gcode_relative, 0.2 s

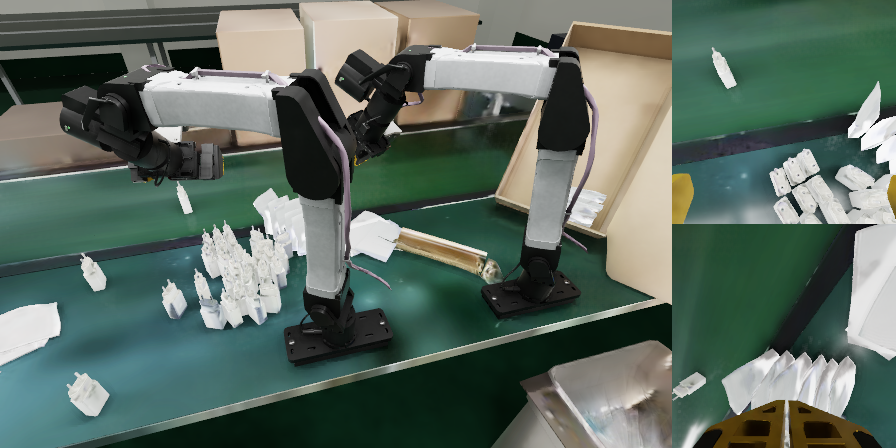R 303 102 221, 41 24 -88, -75 -46 -48, 0. L 265 442 263, 72 -14 -68, -18 -98 1, 94. Camera -361 305 613, 74 -19 -65, -24 -97 0

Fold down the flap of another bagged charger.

T1 G91 G1 X-8.3 Y20.7 Z-6.1 A0.0 B0.4 C1.8 S0.0
